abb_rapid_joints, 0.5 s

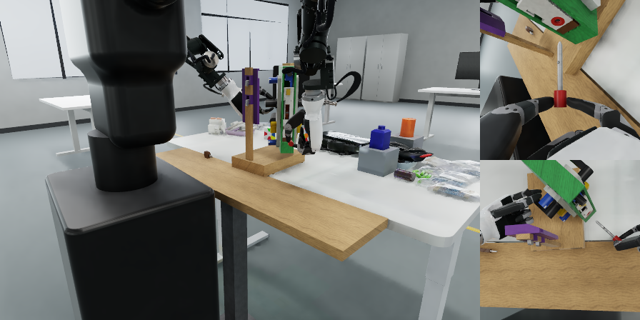R joints 75 -37 -12 84 4 -11 -41, 377 -159 129, -18 77 -61, 56 -43 -71, 13, tips -3 119 202, -4 153 207, -13 120 143, -34 125 145, -52 130 146. L joints -83 26 20 -93 -65 24 -13, 459 21 219, 51 -86 -2, 41 26 -87, 36, tips 11 107 207, 12 163 212, 20 120 144, 41 126 145, 59 131 145. Camera -231 -769 348, 55 78 -30, 81 -58 -1
T_ROB_R: MoveAbsJ [74.6,-36.8,-11.8,84.5,3.8,-10.8,-40.7], vmax, fine, tool0;
T_ROB_R: g_MoveTo 13.2;
T_ROB_R: Set_thumb [-3.2,119.1,202.2];
T_ROB_R: Set_index [-3.8,153.3,207.1];
T_ROB_R: Set_middle [-12.7,120.2,143.3];
T_ROB_R: Set_ring [-33.8,124.7,144.7];
T_ROB_R: Set_little [-51.8,130.4,146.1];
T_ROB_L: MoveAbsJ [-82.6,25.7,20.3,-92.9,-64.5,23.9,-12.7], vmax, fine, tool0;
T_ROB_L: g_MoveTo 35.5;
T_ROB_L: Set_thumb [10.6,107.0,206.8];
T_ROB_L: Set_index [12.3,163.0,211.9];
T_ROB_L: Set_middle [20.2,119.6,144.0];
T_ROB_L: Set_ring [40.6,125.6,145.0];
T_ROB_L: Set_little [58.5,130.8,145.5];

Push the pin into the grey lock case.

T_ROB_R: MoveAbsJ [80.4,-33.5,-19.0,82.2,11.0,-10.3,-37.2], vmax, fine, tool0;
T_ROB_R: g_MoveTo 0.0;
T_ROB_L: g_MoveTo 39.7;
T_ROB_L: Set_thumb [10.6,107.4,206.8];
T_ROB_L: Set_index [12.3,162.1,211.6];
T_ROB_L: Set_middle [20.2,119.7,144.0];
